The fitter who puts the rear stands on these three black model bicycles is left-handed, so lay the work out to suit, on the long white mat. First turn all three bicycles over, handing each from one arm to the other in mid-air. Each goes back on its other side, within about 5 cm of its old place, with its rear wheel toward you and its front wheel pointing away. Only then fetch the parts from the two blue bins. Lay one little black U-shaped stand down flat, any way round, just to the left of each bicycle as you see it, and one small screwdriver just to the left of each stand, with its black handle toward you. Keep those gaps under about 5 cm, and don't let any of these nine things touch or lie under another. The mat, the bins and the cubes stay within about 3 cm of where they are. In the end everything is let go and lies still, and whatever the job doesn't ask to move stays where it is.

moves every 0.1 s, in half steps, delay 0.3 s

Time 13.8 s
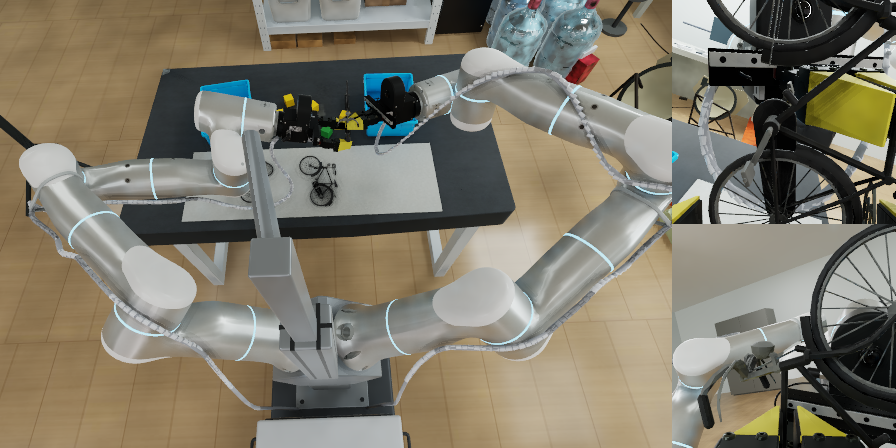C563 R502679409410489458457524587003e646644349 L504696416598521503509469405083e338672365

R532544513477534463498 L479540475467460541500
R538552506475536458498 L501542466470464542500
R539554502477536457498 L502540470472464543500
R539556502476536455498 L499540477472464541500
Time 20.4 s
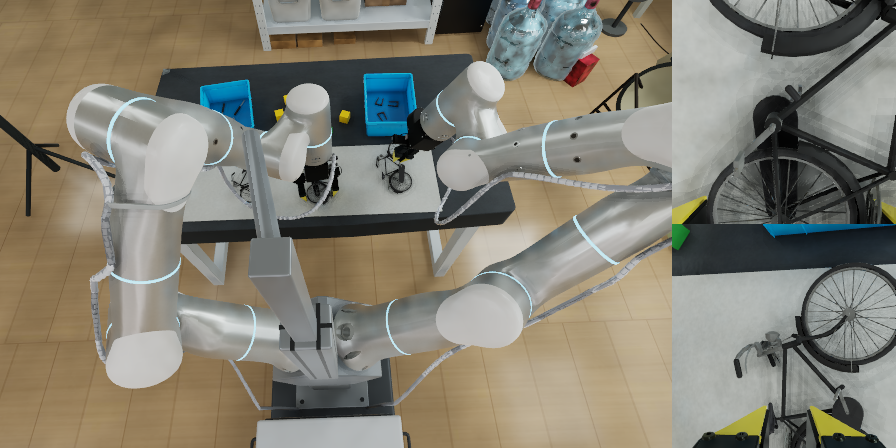C563 R540730421457588520590541515016e629607333 L481749400500600499598500519076e431598334

R455442541510478541500 L496404550523524454490
R453436549512476547500 L491432541518524447490
R454428558513474551500 L493448536516524446490
R458428563512474553500 L495456535516526446490
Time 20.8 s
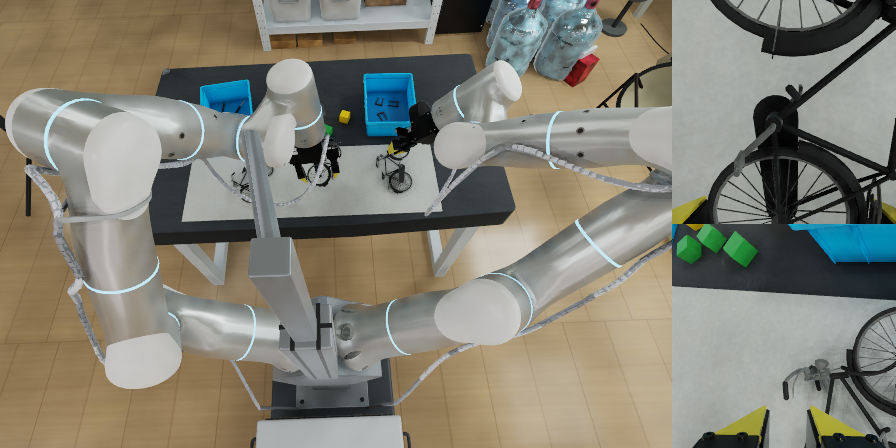C563 R534724425434574515574560531016e633612334 L483729407515598508599484506076e415592328

R461430566512476553500 L496456539515526444490
R465434567511476551500 L497454541515524444490
R464438563511474551500 L498450543515524444490
R463442565512474553500 L500448544515526444490
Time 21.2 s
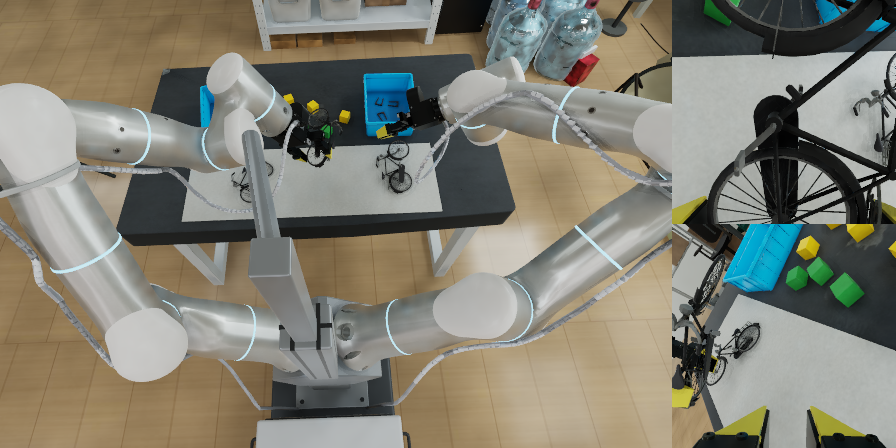C563 R524712431411545502540576551016e638622340 L483718416551585515585453478076e383598337

R462446563509476552500 L497448547515526444490e377620542
R455446560509474552500 L494448553517526444490e396620537
R447444556511474551500 L490448558517526444490
R434448541508478544500 L490454558515524451490
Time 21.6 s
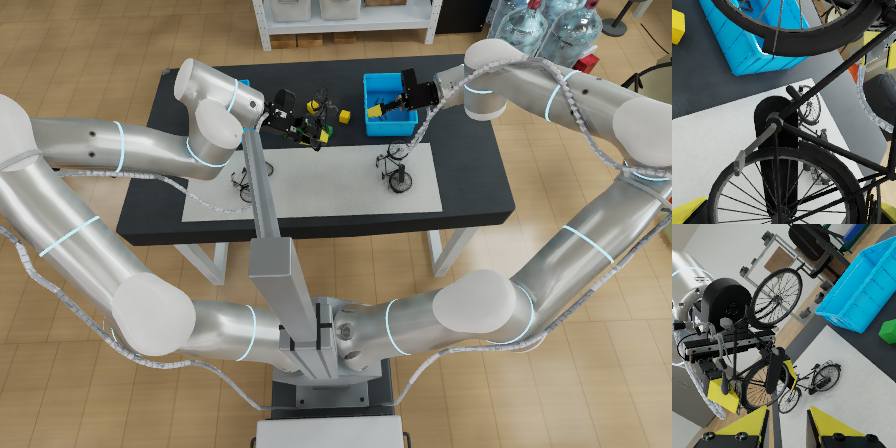C563 R516698439402511483498579562016e638636353 L484708424581558510555432452076e356617347

R425454527506482536500 L491460556514520455490
R433466508504488524500 L494472546511512469490
R444478498502494512500 L494484534504508480490
R468486494 L499490517502504489490
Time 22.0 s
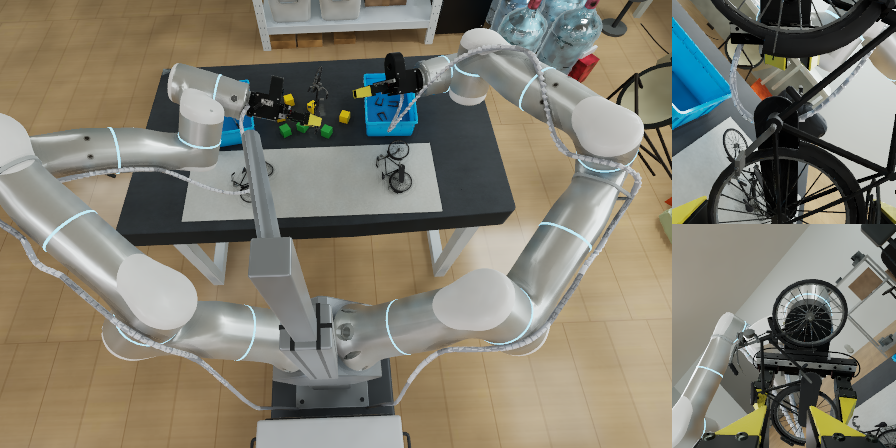C563 R507687446408483465463568563016e632653368 L483698431597525495516427434076e342636354

R484492497 L499498511
R494498500
R496498499
R496498499
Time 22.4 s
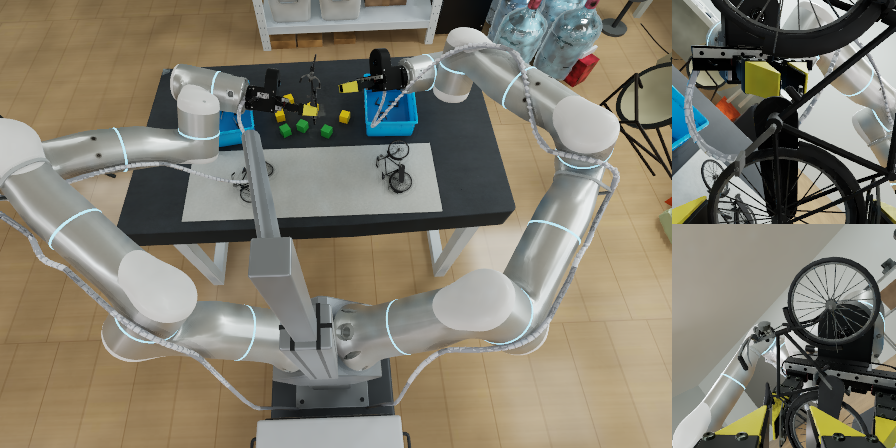C563 R499684446411476461455564562016e627659374 L482696437599513491503428431076e340645357

R496500499
hold
hold
hold
hold
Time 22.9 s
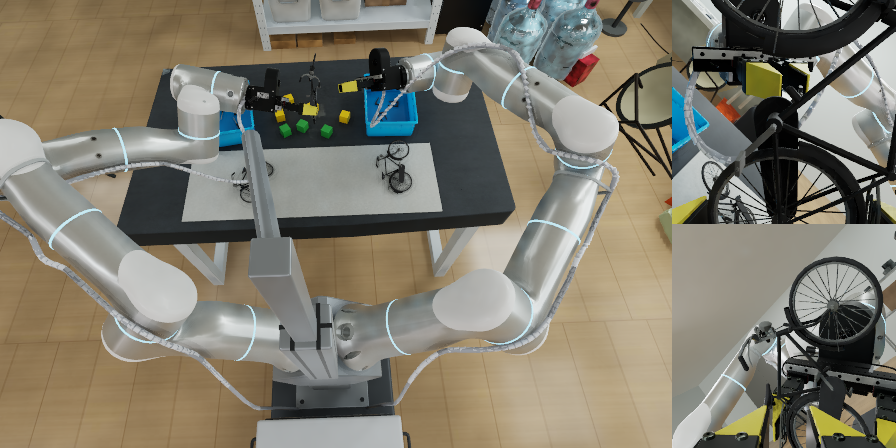C563 R498684446411476461455564562016e626659374 L483695437599513491503428431076e340645357

R488494496
R476488491502502499500
R454478475
R437470464504500499500
R434470461
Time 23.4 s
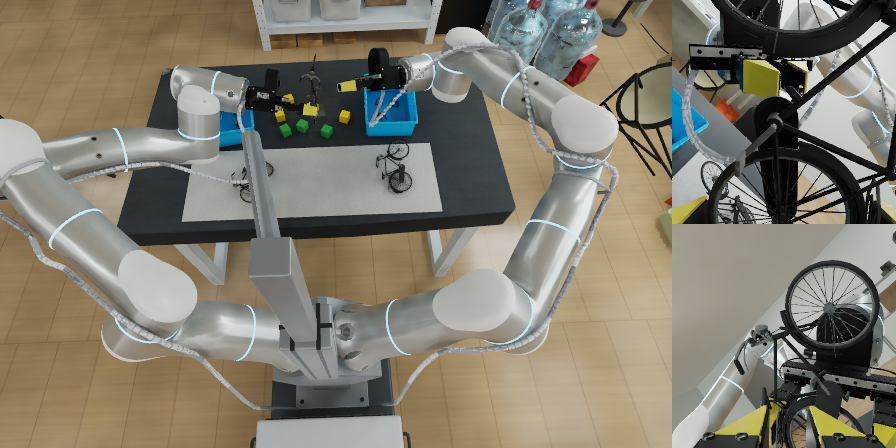C563 R497683447411476462456564563016e626658374 L483695437599512491503428431076e340645357

R438474460
R454482471
R464488476
R475494483
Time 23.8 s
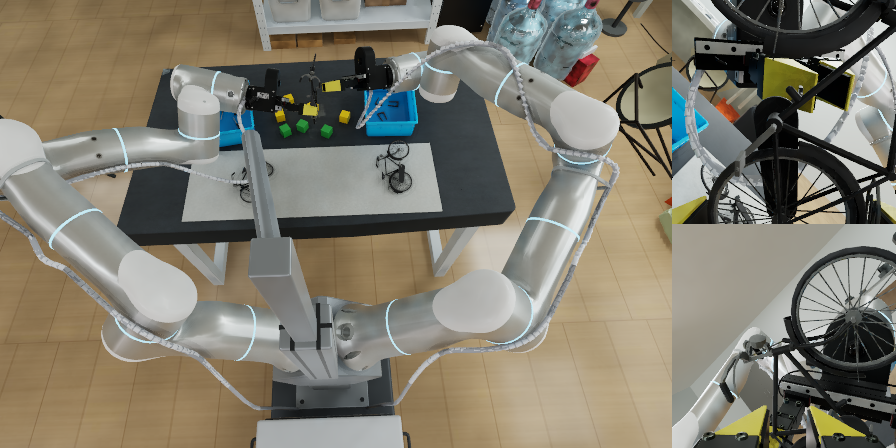C563 R486679442410477463457563565016e624655375 L483695437599512491503428431076e340645357

R481496487
R489496491
R494496494
R498498494501498502484
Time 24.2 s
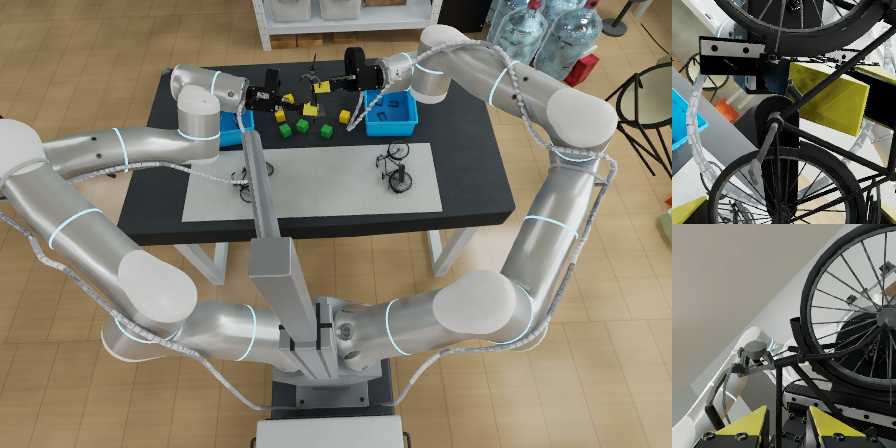C563 R480677439410477463457563565016e622653375 L483695437599512491503428431076e340645357

R498498494501498502484
R499500498500500500495
hold
hold
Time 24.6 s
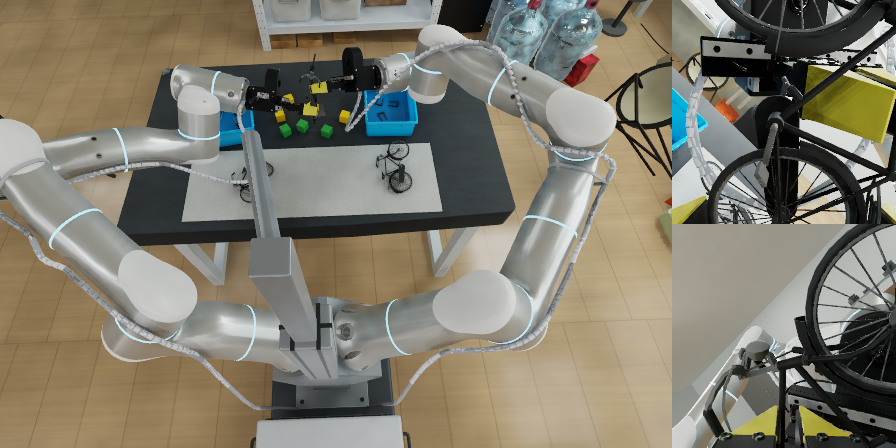C563 R479677438410477462456563565004e621653376 L483695437599512491503428431076e340645357

hold
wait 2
L500500500501502502514
L500500500501502502509
L501500502500500500507
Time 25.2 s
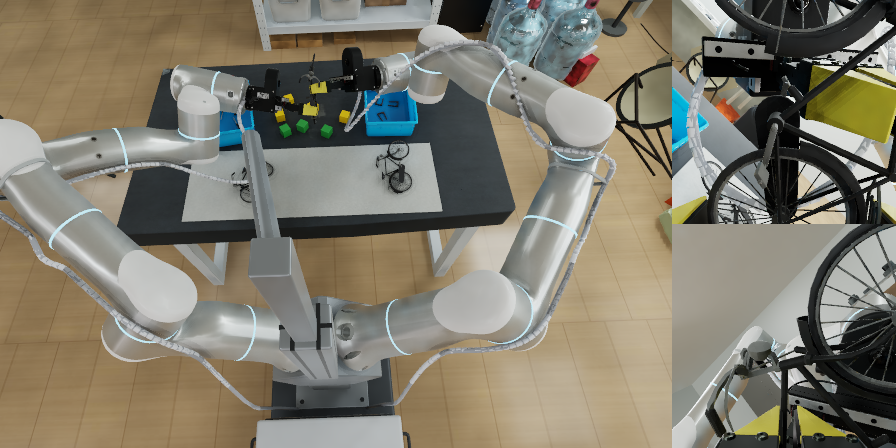C563 R479677438410477462457563565003e621653376 L483695437599512491503428431076e340645357

L498504501
L498504501
hold
L483500499
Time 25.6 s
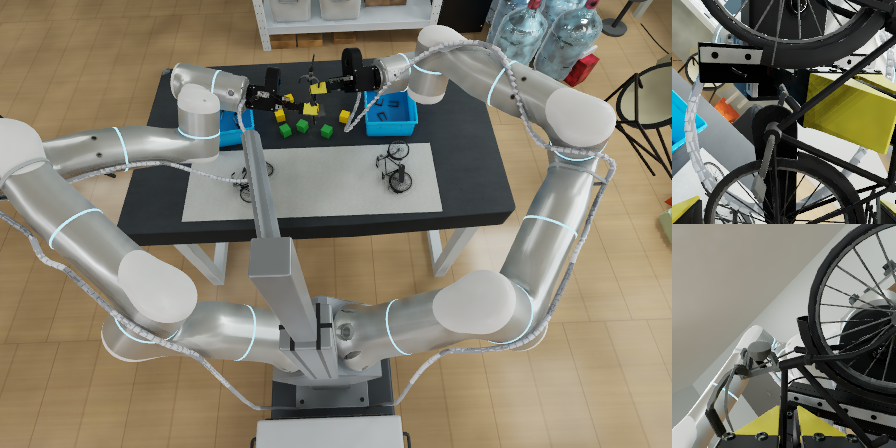C563 R479677438410477462456563564003e621653376 L483695437599513491503428431083e340645358

L465498501
R501510496497504492498 L426504506498496511500
R499520490495510485498 L398510505496490520500
R498538475491518467497 L397522501496484537500
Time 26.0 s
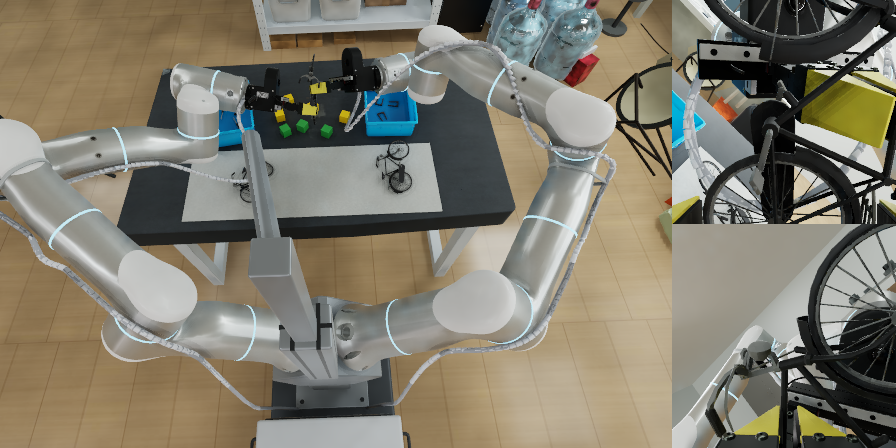C563 R479677438410477462456563565003e622653375 L482694436599512490502428431083e339644356

R495550460487522454498 L413534485491480549500
R493554443488522447498 L432536474491480554500
R492558437488522447498 L439536470491482554500
R493562435488522447498 L439538470491482554500
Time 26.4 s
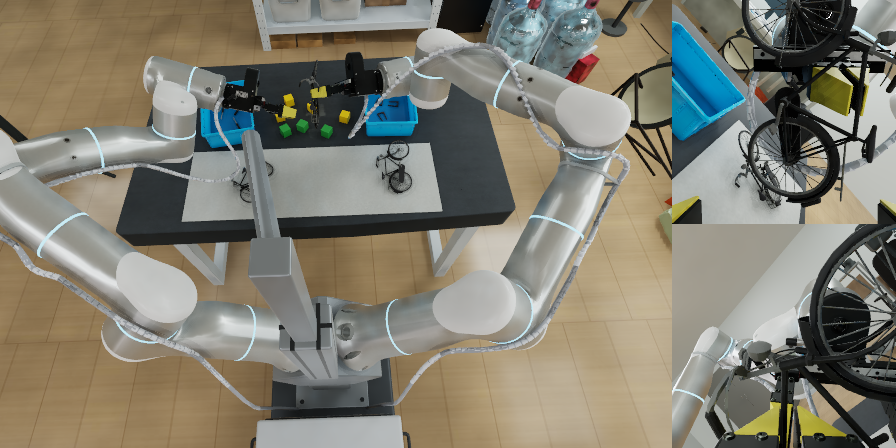C563 R479683439404490475476573564003e624645371 L465699436595530496521426436084e336634346

R493566437488522445498 L437536475491482554500
R492568437487522443498 L437536477493482553500
R490568438488522445498 L435534484493482553500
R492570439490522444498 L437534481493482553500
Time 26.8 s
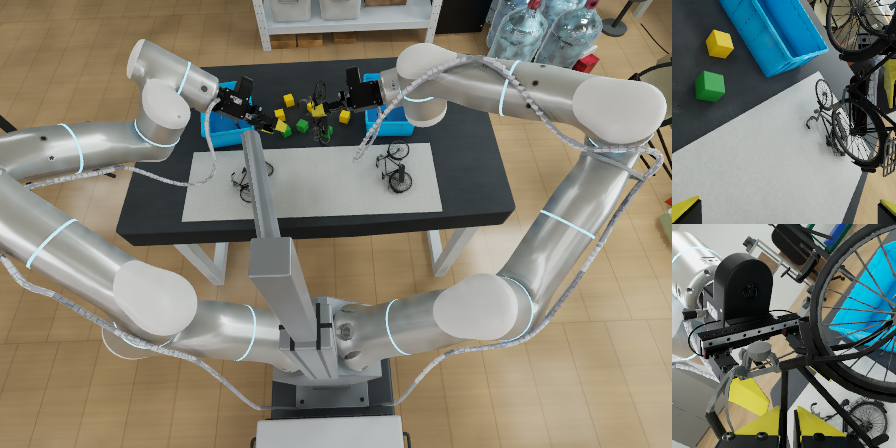C563 R479693433402520492512581557003e622628362 L455706431580560503552434446084e340621337

R496574444488522441498 L436532486493482553500
R497578448488522441498 L440530484493482553500
R501582453490522440498 L443530488492484551500
R504594461492520446498 L451526487493486547500
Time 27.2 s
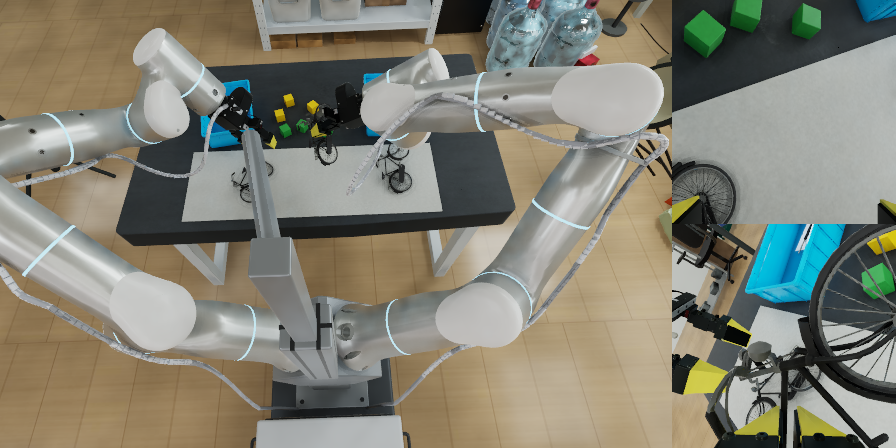C563 R478707424419558508557574537003e602607354 L441717424546589505583459462084e347611331

R504602469492518452498 L457522491493488542500
R508606478495512466498 L473514494495492529500
R507600489499504477498e387520509 L483510499498496518500
R506586494498502488498 L490506501499498509500
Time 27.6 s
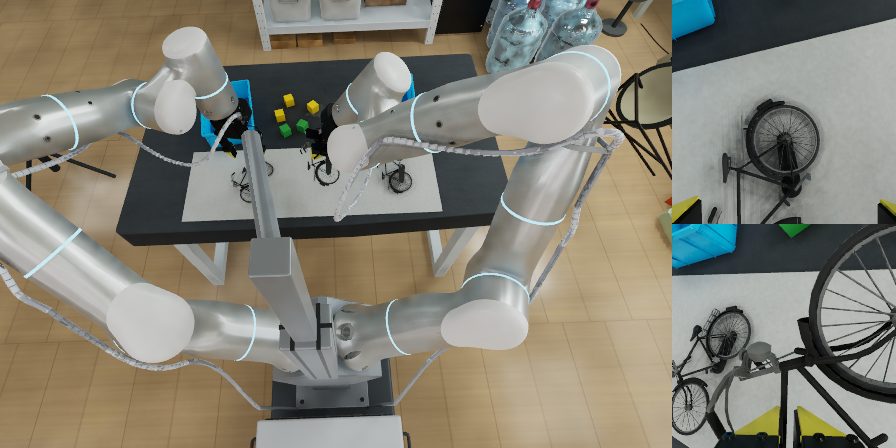C563 R477722415446584513584551518003e571593344 L429724419512599502597489476084e354606331

R504572499 L494502502
R502550499 L497498503
R503538497 L497500503
R499518498
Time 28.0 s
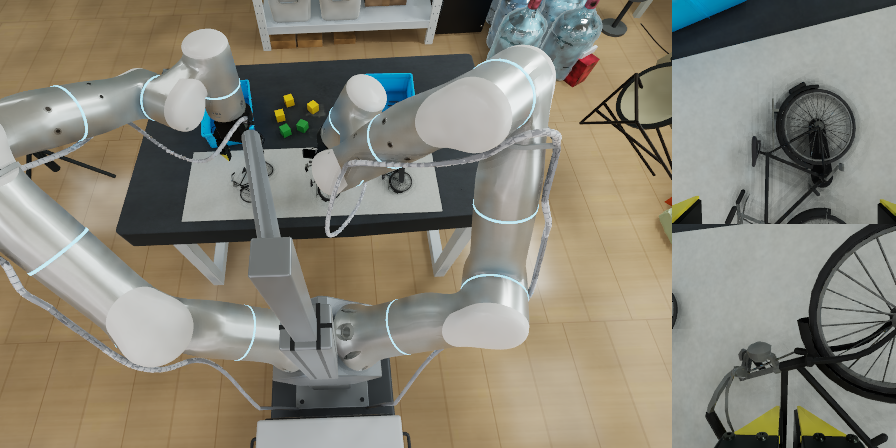C563 R478739413458590513591540514003e552596345 L426726418500600500598500479084e359604333

R497508499
R499504498
R500504500
R500504500
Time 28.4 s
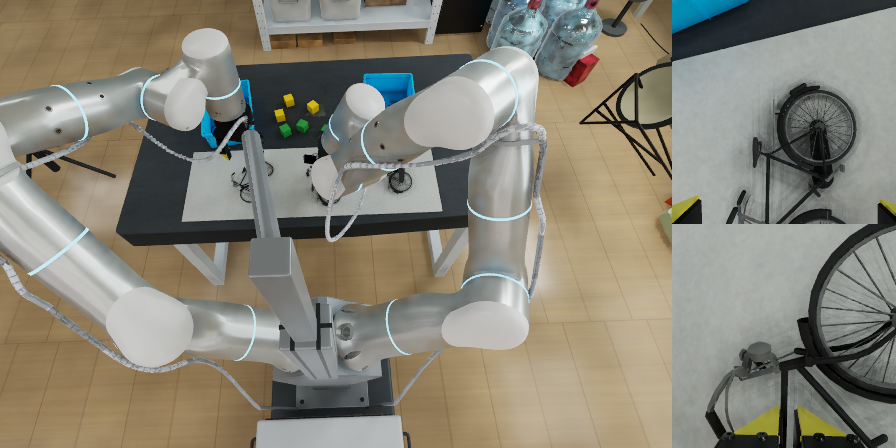C563 R478744413459590513591540514003e549599348 L426726418500600500598500479084e359604333

R502504499
R502504499
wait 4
R502502499500500500514 L506516511
R502502499500500500514 L509532520
R508484497500500500510 L515560531500502500500
R513466496 L522582539
R523434494 L523578524
R533412493 L523568507
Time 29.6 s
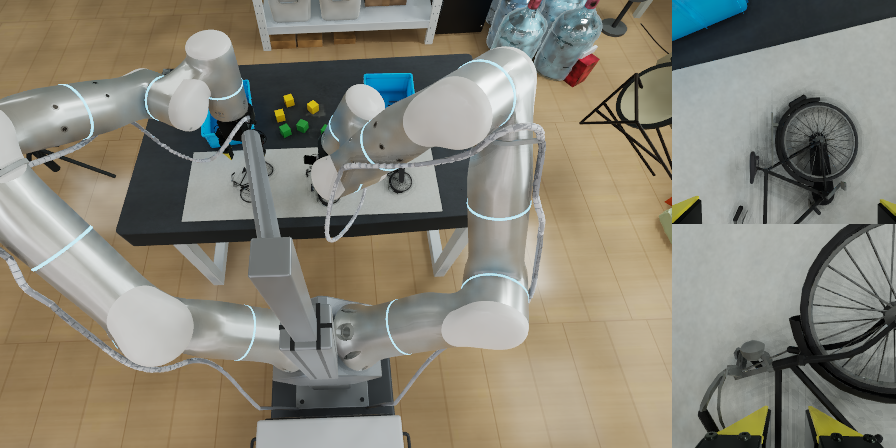C563 R478745413459590513591539513015e549598348 L428729422500600501598500479084e361606337

R527418499 L521546499
R518438502 L518536496
R509468501 L513532496
R503486501 L511532496
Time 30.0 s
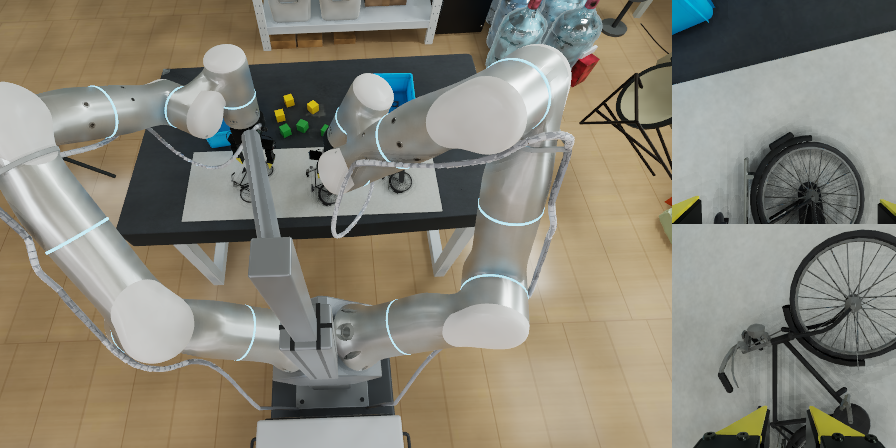C563 R483735411459591512591539513015e556593341 L432742426500600501598500479084e366610347

R501494502 L507528496
R499494503 L503522497
R499494503 L499512498
R499494503 L499506498
